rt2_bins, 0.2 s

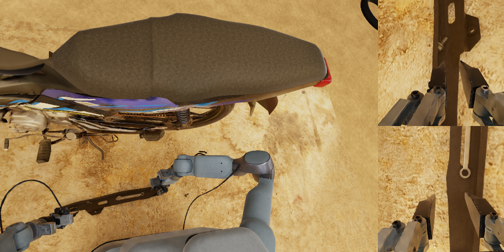R 251 -67 87, -31 34 -89, 95 19 -26, 37. L 203 303 82, 27 -60 -75, -96 -13 -24, 17. Camera 156 205 1407, 32 -35 -88, -12 -94 33

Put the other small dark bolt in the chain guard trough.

0 126 107 131 130 121 137 162 127 135 129 133 104 128 214
